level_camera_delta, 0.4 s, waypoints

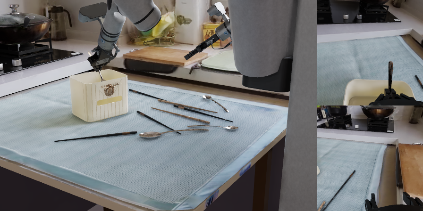R 122 375 1736, -76 60 26, 32 0 95, 63. L -206 360 1466, -31 72 62, 81 -14 58, 5. Camera 511, 0 32 95, 100 1 0

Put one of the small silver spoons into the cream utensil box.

L501528499503504507495
